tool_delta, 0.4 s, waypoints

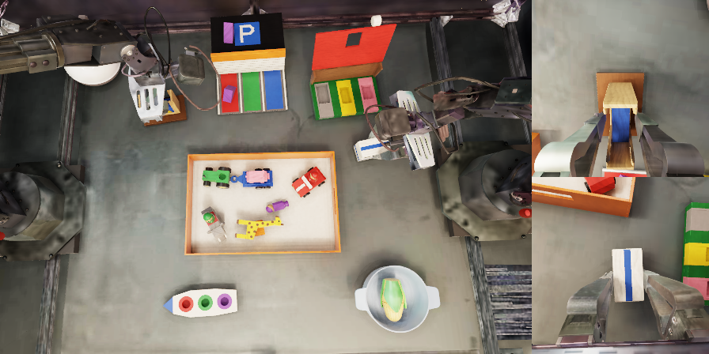R 220 691 220, -51 86 -9, -22 -3 98, 35. L -243 684 319, 0 100 0, -17 0 99, 33. Camera 725, -2 98 22, 100 2 0

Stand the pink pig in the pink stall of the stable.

R494493503503498501514 L500500500500500500501
